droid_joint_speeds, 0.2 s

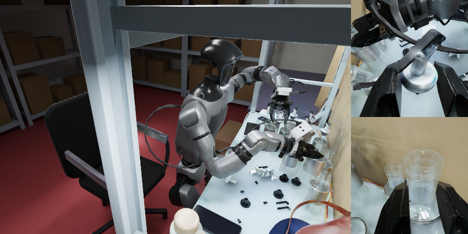R joints -49 -12 16 -18 43 56 -23, 389 23 176, 84 48 -23, 49 -87 -3, 26. L joints -101 96 -66 -25 -82 41 -43, 250 75 231, 23 -78 -59, -97 -25 -5, 34. Camera 307 -717 610, -48 75 -46, 84 54 0

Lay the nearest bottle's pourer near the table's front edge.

[0.07, 0.19, 0.20, 0.31, -0.32, -0.38, -0.17, 1.00, 0.16, 0.00, -0.13, -0.45, 0.21, 0.05, 0.20, 1.00]
